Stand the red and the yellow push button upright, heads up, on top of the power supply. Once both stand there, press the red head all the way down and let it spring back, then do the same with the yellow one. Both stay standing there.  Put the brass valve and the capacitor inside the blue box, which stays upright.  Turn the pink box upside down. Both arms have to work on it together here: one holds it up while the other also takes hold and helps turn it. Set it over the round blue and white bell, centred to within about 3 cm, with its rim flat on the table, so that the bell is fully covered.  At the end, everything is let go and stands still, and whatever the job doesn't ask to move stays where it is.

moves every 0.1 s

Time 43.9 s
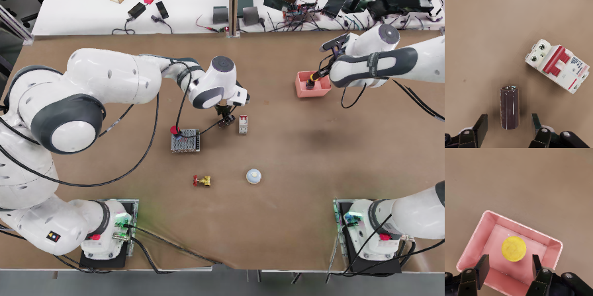C571 R600712406484594530589500545054e629581298 L490726359499600498556499417055e409595302

R496528513 L503528503
R494530516 L504530504
R494526517 L503525506502501499500
R494521517 L503519506503501499500
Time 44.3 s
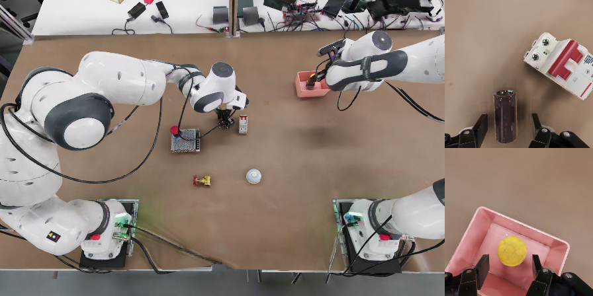C571 R600719407484594530589501545054e629584303 L490733358500600496555497417055e410599305

R494513514 L503510506504501499500
R495507512 L503504506504502500500
R495503510 L502501506504502500500
R495502510 L501500506504502500500
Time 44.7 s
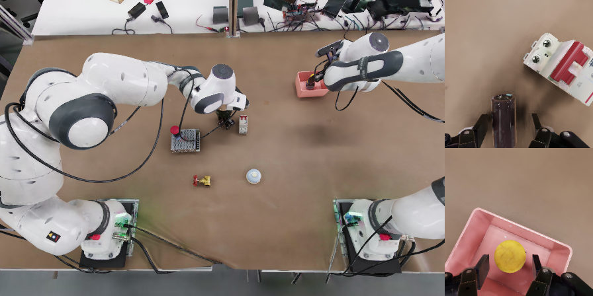C571 R599721408484594530589501545054e628586305 L491735358500600496555496417055e411600306

R495502509 L500501506504501500500
R496503508 L500501506504501500500
R496504507 L500501505504501500500
R498504505 L499501503
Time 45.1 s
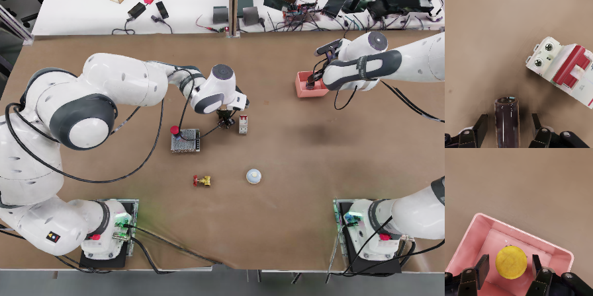C571 R598721410484594530589501545054e628586306 L491735360501600499554498416055e411600306

R500503503
R502502502 L498501499
R503500500 L498501498
R503499499 L498501498
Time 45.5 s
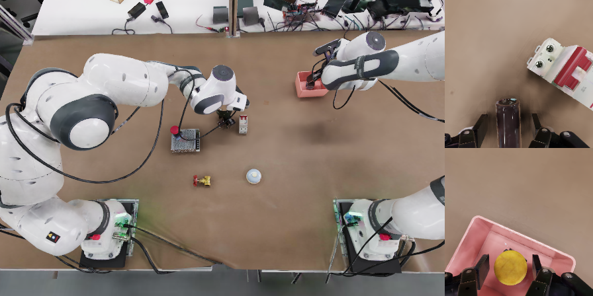C571 R598722411484594530589500546054e628587307 L491735360501600500554499416055e411600306

R502499498 L498500498
R501499498
R500498498
R500498498
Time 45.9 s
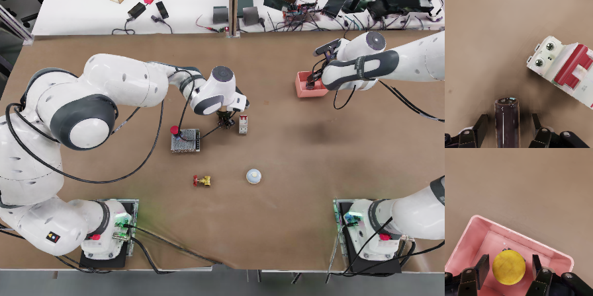C571 R598722411484594531589500546054e628587307 L491736360501600500554499416055e411600306

R500498498 L499498500
R500498498 L499498500
R500498498 L499498500
R500498498 L499498500
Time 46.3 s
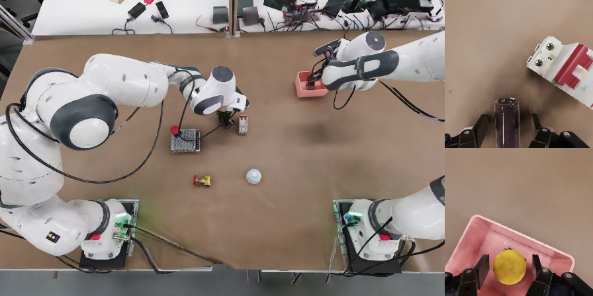C571 R598722411484594530589500546054e628587307 L491736360501600500554499416055e411600306

R500498499 L499498500
R501498499500500500460 L499498500500500500460
R501498499500500500460 L499498500500500500460
R501498499500500500460 L499498500500500500460
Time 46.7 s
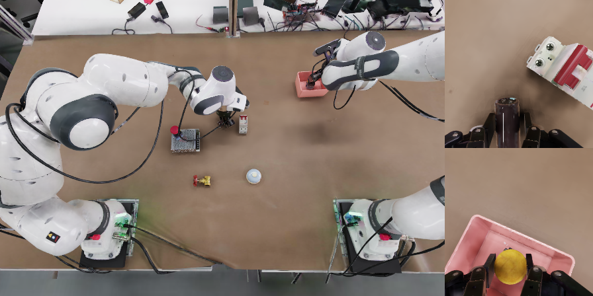C571 R598722411484594530589500546038e628587307 L491735360501600500554499416033e411600305

R501498499500500500463 L499499500500500501463
R500498499500500500463 L499499499499500501471
R500499499500500500463 L499499499499500501471
L499499499499500501471
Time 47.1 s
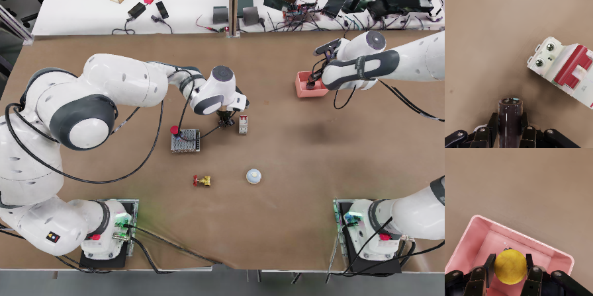C571 R598722411484594530589500546038e628587307 L491735360501600500554500416029e411600305

hold
hold
hold
hold
R500494499 L501493500
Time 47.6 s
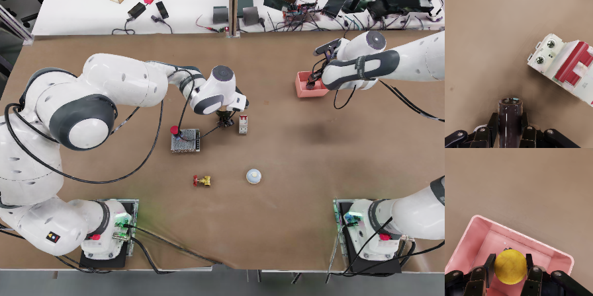C571 R598722411484594530589500546038e628587306 L491735360500600499554500416029e411600305

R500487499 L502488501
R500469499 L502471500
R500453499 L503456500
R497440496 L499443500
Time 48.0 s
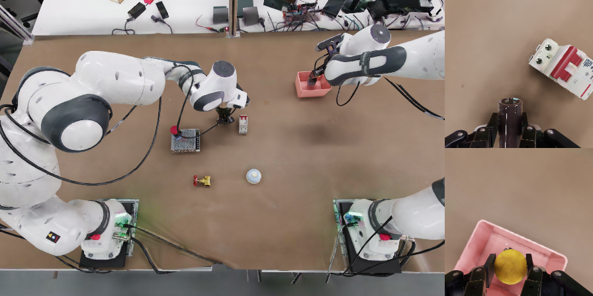C571 R598714411484594530589500546038e628584302 L490727361498600501554502416029e410596303

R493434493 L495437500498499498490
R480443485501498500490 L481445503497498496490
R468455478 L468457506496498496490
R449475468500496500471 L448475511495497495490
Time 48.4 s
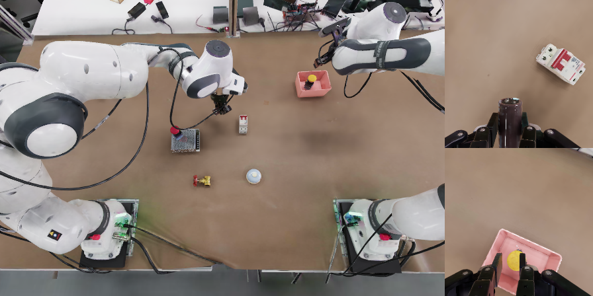C571 R591695408484594530589500547019e627576291 L485710365499600501557502418029e403588298

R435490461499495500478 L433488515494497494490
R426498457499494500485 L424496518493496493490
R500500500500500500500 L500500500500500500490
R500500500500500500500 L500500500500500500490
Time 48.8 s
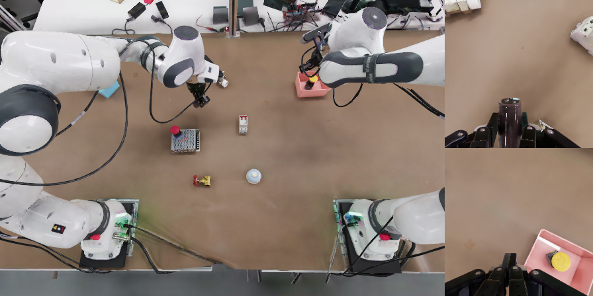C571 R576693399483594529587501549001e624574286 L466708370499600497560498420029e395583296

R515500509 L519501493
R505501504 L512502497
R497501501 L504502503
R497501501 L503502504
